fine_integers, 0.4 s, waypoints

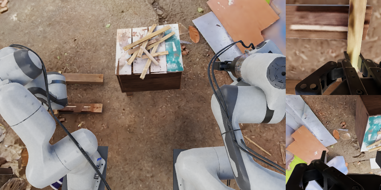R 345 -320 639, 48 -1 -88, 1 100 0, 88. L 370 518 74, 10 0 -100, -5 100 0, 18. Camera -37 -22 1402, 32 2 -95, 4 -100 -1
34454,-32009,63883,159,26394,-71,8760,37008,51813,7371,-781,30430,11,1824

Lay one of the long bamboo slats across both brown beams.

34464,-32002,63885,159,26389,-64,8720,36999,51605,7555,-749,30433,-1,0
